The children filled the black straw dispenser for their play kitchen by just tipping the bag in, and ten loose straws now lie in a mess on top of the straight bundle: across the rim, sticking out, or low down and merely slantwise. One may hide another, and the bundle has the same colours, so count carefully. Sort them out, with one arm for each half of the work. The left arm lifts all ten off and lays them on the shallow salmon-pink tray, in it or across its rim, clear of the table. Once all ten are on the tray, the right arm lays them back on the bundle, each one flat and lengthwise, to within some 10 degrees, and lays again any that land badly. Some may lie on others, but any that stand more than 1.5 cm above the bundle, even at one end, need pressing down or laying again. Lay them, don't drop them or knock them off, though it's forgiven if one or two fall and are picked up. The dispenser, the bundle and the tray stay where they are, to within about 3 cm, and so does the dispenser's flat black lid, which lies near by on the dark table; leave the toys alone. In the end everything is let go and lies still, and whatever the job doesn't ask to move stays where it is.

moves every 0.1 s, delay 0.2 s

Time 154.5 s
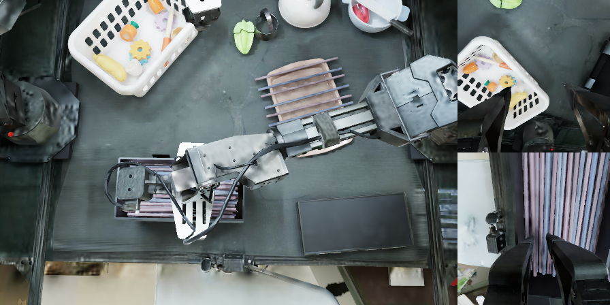C578 R478666264480597488499512599012 L482639342500600500526500403061

R499485500499500503500
R499487500499501503500
R500492501
R500497501
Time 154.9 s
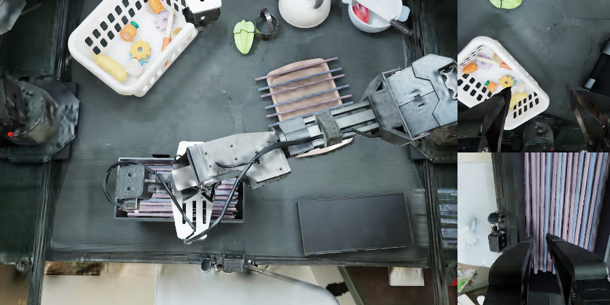C578 R478663264478597487499513599012 L482639342500600500526500403061

hold
R500503501
R500502500
R501503500
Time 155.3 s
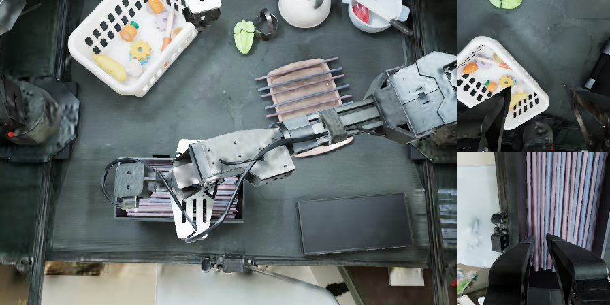C578 R477661264476596487499513599012 L482639342500600500526500403061

R501503500
hold
hold
hold
R513499507501498501500
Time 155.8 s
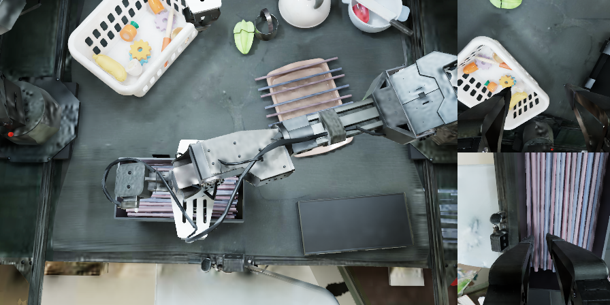C578 R478662264477596487499513599012 L482639342500600500526500403061

R526498514501496502500
R532495519501495503500
R535497522502496503500
R535501521502496502500
R535504521502496501500
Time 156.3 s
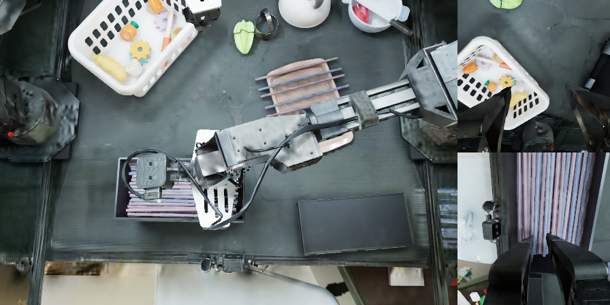C578 R488661270475596487494512599012 L482639342500600500526500403061

R535506521502496501500
R536507521502496501500
R523506513501497500500
R523509513501497500500
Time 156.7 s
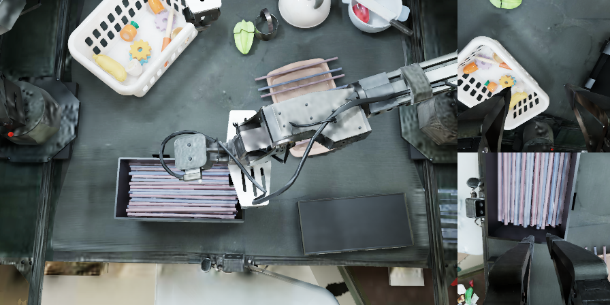C578 R501660278473595488489510599012 L482639342500600500526500403061

R528514516502497500500
R533514519502496501500
R522512513
R522517512501497499500
